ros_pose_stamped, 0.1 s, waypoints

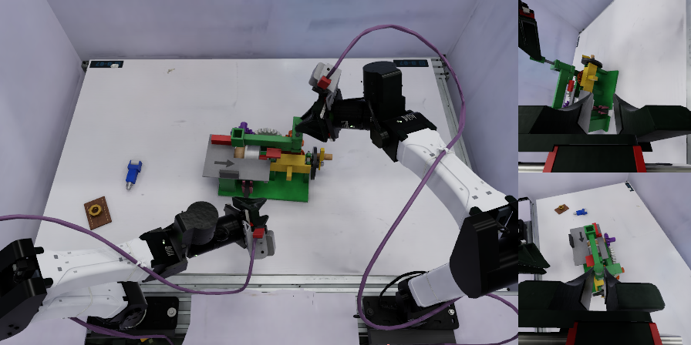R 353 -69 253, 33 88 -34, 94 -35 -1, 17. L 195 11 153, 44 -85 -29, -71 -12 -70, 37. Camera -155 3 955, 48 2 -88, 0 -100 -2
right_pose: {position: {x: 0.3531, y: -0.0691, z: 0.2527}, orientation: {x: -0.673, y: -0.463, z: -0.472, w: 0.330}}
right_gripper: {position: 0.0167}
left_pose: {position: {x: 0.1948, y: 0.0108, z: 0.1533}, orientation: {x: 0.464, y: -0.657, z: 0.589, w: 0.084}}
left_gripper: {position: 0.0374}

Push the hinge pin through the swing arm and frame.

right_pose: {position: {x: 0.3532, y: -0.0671, z: 0.2445}, orientation: {x: -0.677, y: -0.463, z: -0.469, w: 0.329}}
right_gripper: {position: 0.0000}
left_pose: {position: {x: 0.1953, y: 0.0108, z: 0.1538}, orientation: {x: 0.463, y: -0.656, z: 0.590, w: 0.081}}
left_gripper: {position: 0.0373}
